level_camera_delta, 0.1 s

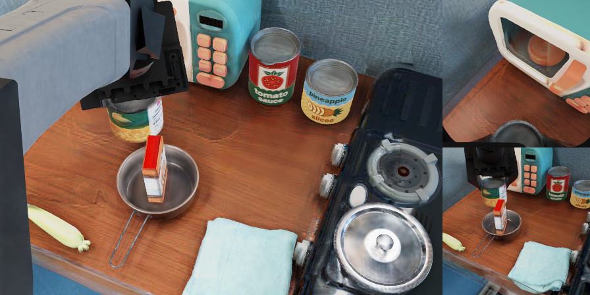R -107 502 431, -19 77 61, 96 3 26, 63. Camera 579, 0 81 58, 100 0 0

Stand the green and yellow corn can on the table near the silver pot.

R462488491507476499460
